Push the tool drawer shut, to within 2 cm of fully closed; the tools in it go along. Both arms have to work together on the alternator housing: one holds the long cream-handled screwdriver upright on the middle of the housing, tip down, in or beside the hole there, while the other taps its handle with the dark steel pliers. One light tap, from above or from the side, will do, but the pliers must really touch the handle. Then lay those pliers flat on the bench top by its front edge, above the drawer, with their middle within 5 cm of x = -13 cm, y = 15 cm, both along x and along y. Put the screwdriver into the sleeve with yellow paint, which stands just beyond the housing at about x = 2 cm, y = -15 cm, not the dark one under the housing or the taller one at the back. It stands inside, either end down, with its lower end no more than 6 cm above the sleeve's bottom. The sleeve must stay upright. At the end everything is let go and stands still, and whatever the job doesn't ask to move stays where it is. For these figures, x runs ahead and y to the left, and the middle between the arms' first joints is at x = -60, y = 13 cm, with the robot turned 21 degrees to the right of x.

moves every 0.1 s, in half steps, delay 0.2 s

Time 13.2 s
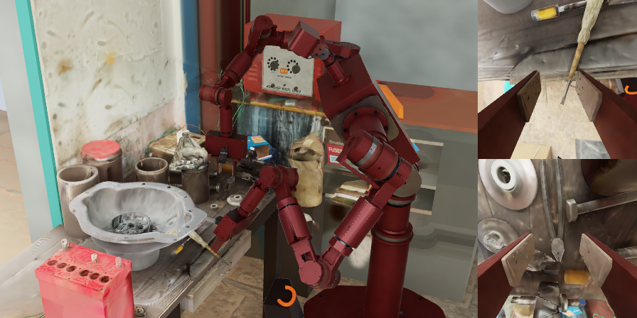C527 R489757724500600502407500536049e517653781 L483761614451587508549520585037e548744562

L489498525e494510536
L489498527
L489498525
L491496520
L491498518
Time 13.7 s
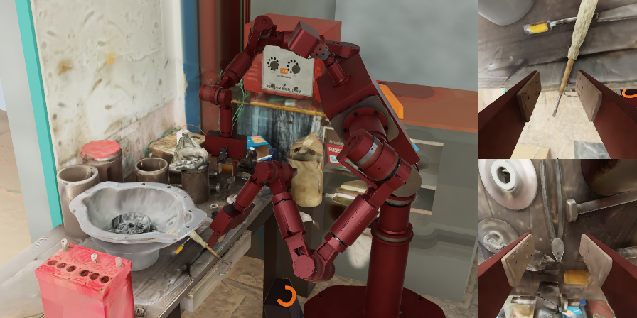C527 R489757724500600502407500536049e517653781 L480760621451587508549520585037e545745569

L493500514
L495500514500500500506e501506520
L495498514500500500506e501506522
L495498514
L494500510
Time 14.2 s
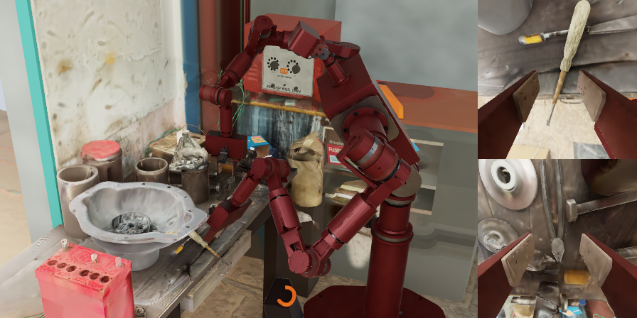C527 R489757724500600502407500536049e517653781 L478760626450586508550520584042e542745574

L494500510
L496498510
L496498508
L496500508
L496500506e505506516
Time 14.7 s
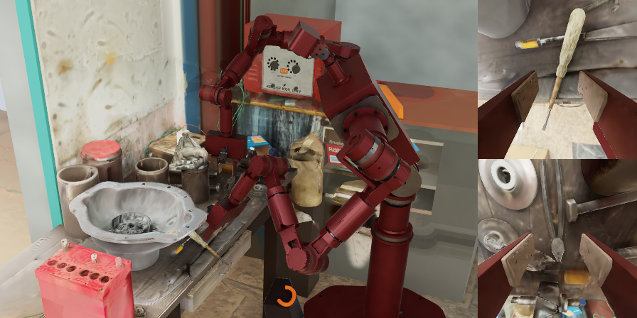C527 R489757724500600502407500536049e517653781 L477760628451587508549520585043e541745577

L498500506e505508516
L498500506
L498500504
L498500504
L498500504
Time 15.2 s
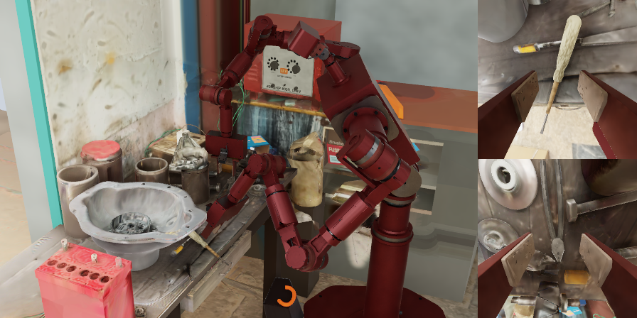C527 R489757724500600502407500536049e517653781 L476760630451587508550520584043e541745580

L498500504
L498500504
L498500504
L498500504e505506512
Le507506514
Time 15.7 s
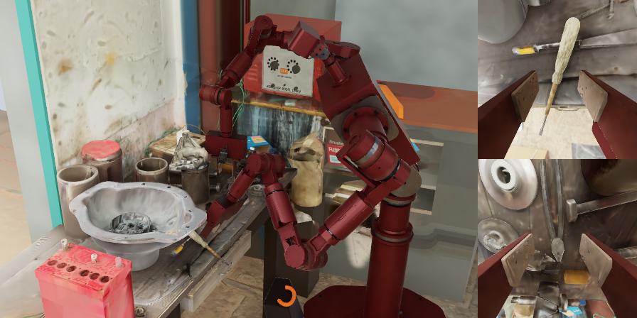C527 R489757724500600502407500536049e517653781 L476760631451587508549520585043e540745581

L500500504
L498500504
L498500504
hold
hold
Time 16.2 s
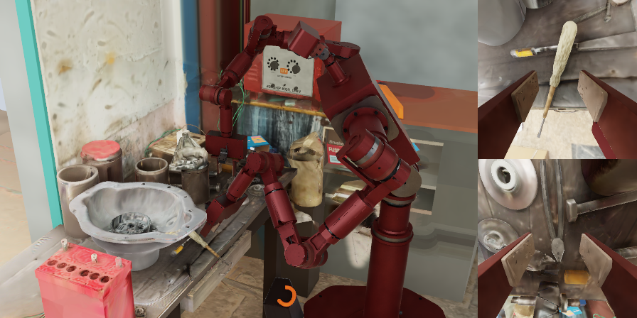C527 R489757724500600502407500536049e517653781 L475759632451587508550520584043e541745583

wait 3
R500502500 L498502500
R500504500 L498502502
R500504500 L498504502
R500506500 L496504502
R500506500 L496502502
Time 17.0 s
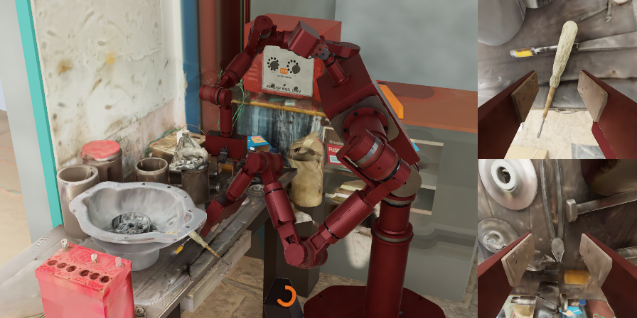C527 R489757724500600502407500536048e517653781 L475760633451587508549520585043e541745584

R500504500 L496502500
R500504500e496514508 L496504500
R500506500498500498500e496516508 L496504502
R500506500 L496502502
R500506500 L496502502
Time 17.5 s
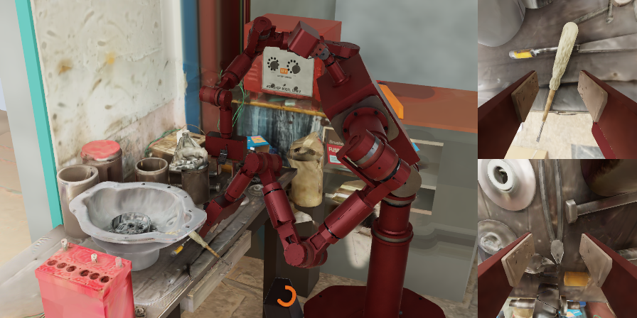C527 R489758723500600501407500536048e516655781 L474760633451587508549520585043e540745584

R500506500 L496502502e508506506
R502506500 L496504500e508506506
R500504500 L496504502500500502500
R500504502 L496502502
R500506500 L496502500
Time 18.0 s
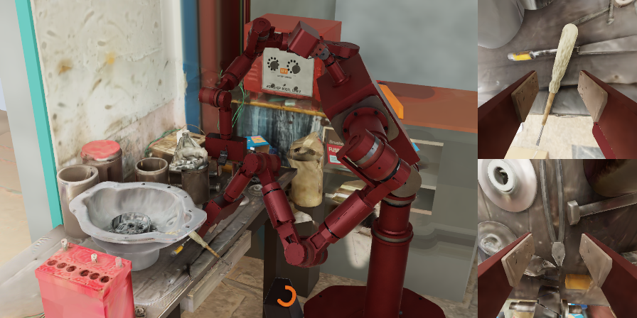C527 R489759723501600500407501536048e516656782 L473761634450586508549521584043e541746585

R500506500500500500495 L496504500
R500506500500500500495 L496504502
R500504502e496514506 L496502502
R500504502e496514508 L496502502
R500506500 L496504502
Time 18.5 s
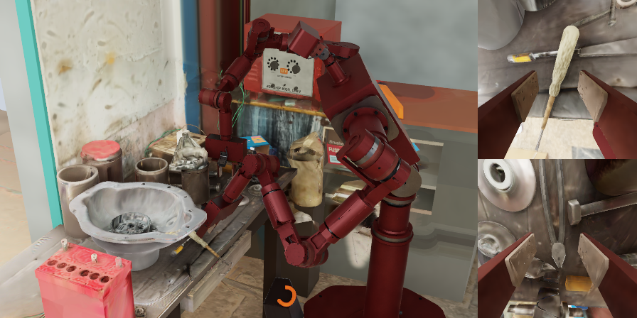C527 R489760723501600500407500536045e516657782 L472762634450586508549521585043e541746585

R502506500 L496504502
R502504500 L498504502
R500504500 L496502500
R500506500 L496502500
R500506502 L496504502
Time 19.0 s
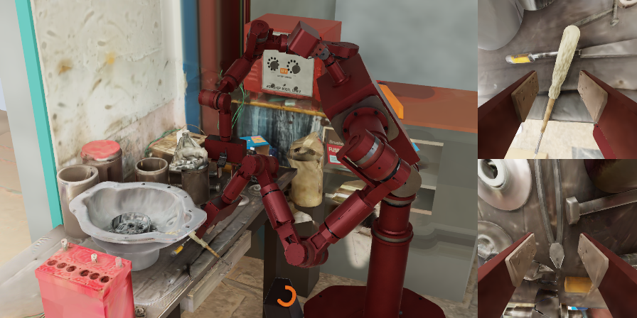C527 R489761724500600501407500536045e515659783 L471762634450586508549521585043e541746585

R500504502 L496504502
R500504500 L496502502
R500506500 L496502502
R500506500 L496504502
R500504500 L496504502
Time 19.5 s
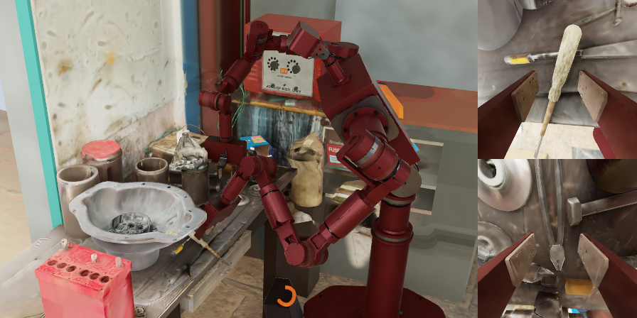C527 R489762724501600500407501536045e515660783 L470763634450586508549521585043e541746585

Re498512506
R500504502e498514506 L498502500
R500506502 L496504500
R500506500 L496504502
R500504500 L496502502502500502500
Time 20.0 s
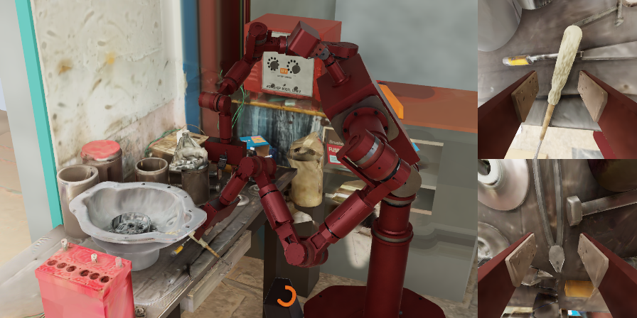C527 R489763724500600500407500536045e515661783 L470764635450586508549521585043e541746585

R500504500 L496504502
R500504500 L498504502
R500506502 L498504502
R500506502 L496504502
R500506500 L496504502
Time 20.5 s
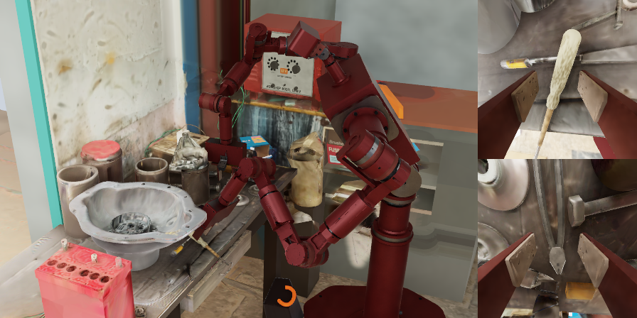C527 R489764724501600500407501536045e515662783 L469764636449586509549520585043e541746585

R500504500 L496502500
R500504500 L496502500
R500506500 L496504502
R500506500 L496504502
R500504502 L498504502
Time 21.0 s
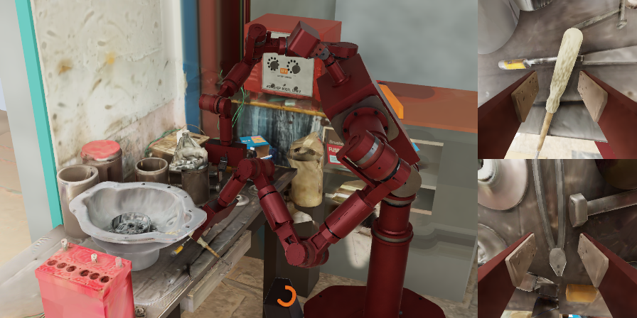C527 R489766724501600500407501536045e515663783 L468766636449586509549520585043e541746585

R500504502 L498504502
Re498514506
R500504500e498514504 L498502500
R502506500 L496502500
R502506500 L496502502
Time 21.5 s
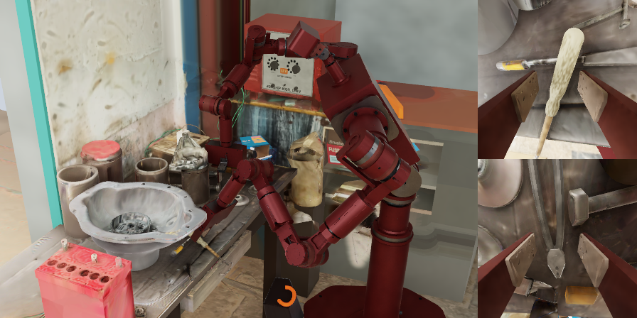C527 R489767725500600500407500536045e514664784 L467766636449586509549520585043e541746585

R500504500 L498504502
R500504500
R500506500 L498502502
R500506500 L498502502
R500506498 L498504500
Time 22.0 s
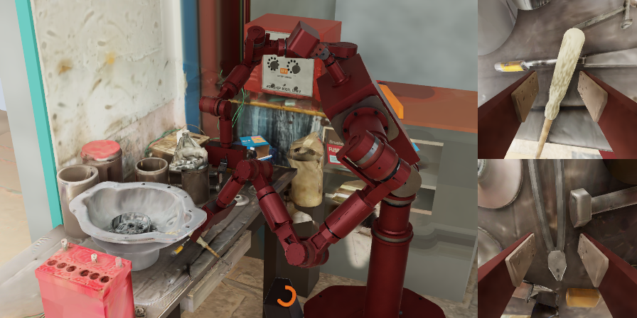C527 R489768724501600500407501536045e514665784 L467767636449586509549520585043e541746585

R500506500 L496504500
R500504500 L496502502
R500504500 L498502502
R500506500 L498504500
R500506500 L498504502
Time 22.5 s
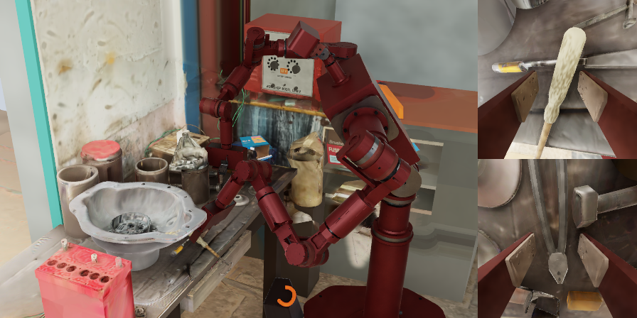C527 R489769725501600500407501536045e514666784 L466768636449586509549520585043e541746585

R500506500
R500506500 L498502500
hold
R500504500500498500493e498514506 L498502502
R500504500500494500493e498516506 L496504502
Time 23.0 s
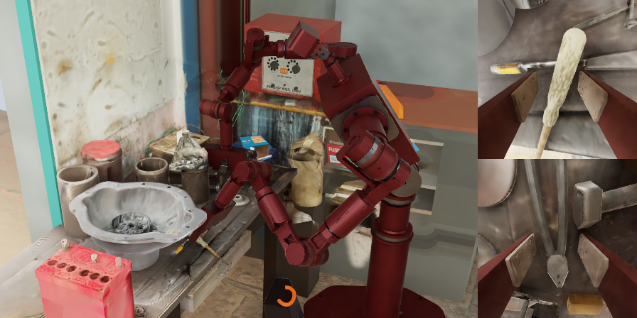C527 R489770725501600500407501536045e514667784 L466768637449586509549520585043e541746585

R502506500500492500500 L496504502
R502506500500492500500
R500502500500496500461 L500500500500500500460
R500500500500500500462 L500500500500500500460
R500500500500500500468 L500502500500500500479
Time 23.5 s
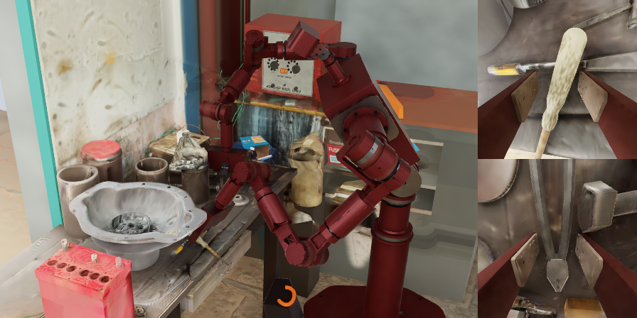C527 R490772724501600501405501531037e514669784 L465769637449586508549520585032e541746585

R500500500500500500468 L500502500500500500479
R500500500500500500468 L500500500500502500480
hold
hold
hold
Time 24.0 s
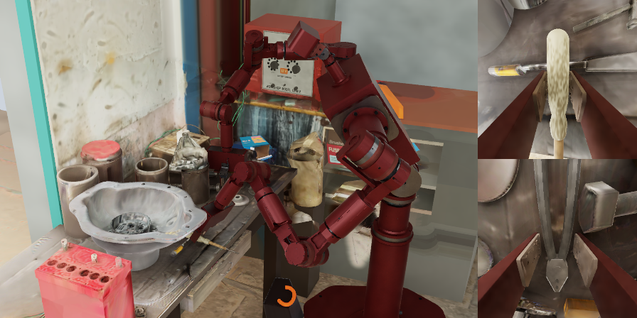C527 R490772724501600500405501531034e514669784 L465769637449586509549521585021e541746585

hold
R500498498 L506492496500500502490
R502494498496498502490 L514484491502500504490
R504492496496498502490 L518480491504500504490
R502492498496498502490 L517480489504500504490
R502492496496496502490 L517480489502502504490
R502492496496498502490 L516482489502502504490
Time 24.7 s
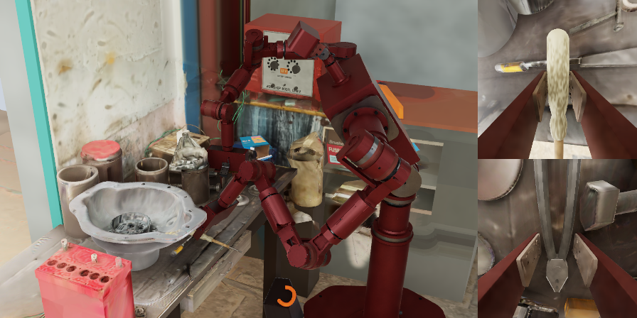C527 R490771724500600499405500530034e514668786 L468765637447584511550520585021e543747584

R500492496492496502490 L512480499504500504490
R498490494490494502490 L508478508504500504490
R498488494490494502490 L506474510504502504490
R500488494488494503490 L506474510504502504490
R498488496488494503490 L509474512504502506490
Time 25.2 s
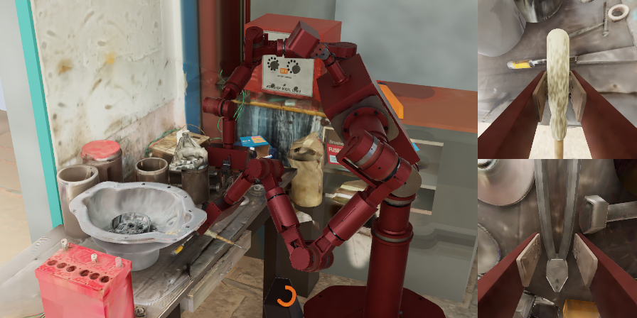C527 R490769723498600492403500526034e514667790 L471760636444582514549519585021e544748583

R498490496490494502490 L506478510
R496490496490496502490 L503480512502500504490
R494488496490496502490 L501480518504500504490
R494486494490496502490 L501480520504502504490
R494486494490496502490 L501478518
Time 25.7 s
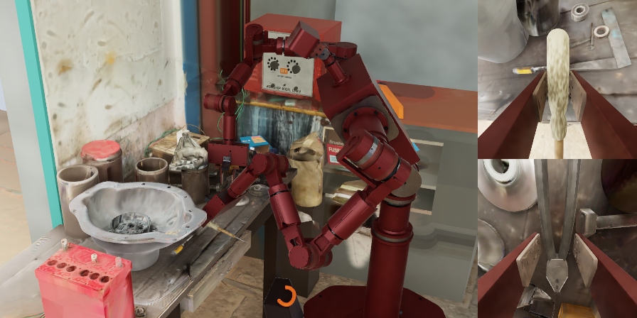C527 R490766722496598482402500521034e515667796 L472754638441579517549518585021e543747585

R494488494490496502490 L499478518504502504490
R494488494490496502490 L499478520504502504490e501502524
R496490496492496500490 L501484514e503502524
R494490498492498500490 L501486516502500502490
R492488496492500500490 L499484518504500504490
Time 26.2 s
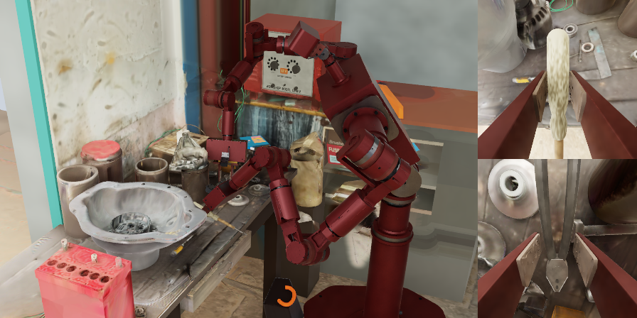C527 R488763720495596474401499517034e516667802 L473749644439577521550517585021e542747589

R492486496492500500490 L497480522504502504490
R492486496492500502490 L497480522502502504490
R492486498492500502490 L497480522504500504490
R492486498492500500490 L497480520
R492488498492500500490 L497484516502502502490
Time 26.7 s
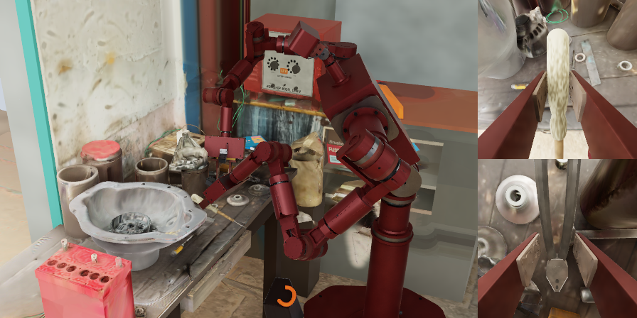C527 R486760720494594467401499516034e517668806 L472744648437574523550516585021e540746593

R490466498492502500490 L494466538506504508490
R486442501494506500490 L491446561511504512490
R490416502496508502490 L489434571513504511490
R496402504500508502490 L487434571513504513490
R494394506500510500490 L485434571515504515490e465468514
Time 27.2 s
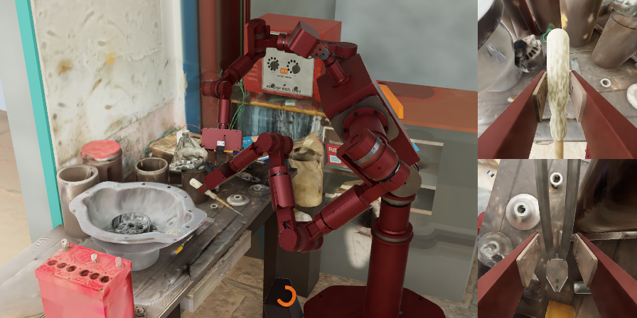C527 R484751720493592461402500519034e519665810 L470735659433569529551513585021e537743599

R492394506500510500490 L485436569515504515490e462464504
R488396505502512500490 L481436565515506517490
R486396503502514500490 L479436567517506517490
R480396503500514502490 L477434567519506519490
R478396503500514500490 L477434567519506521490e472470497
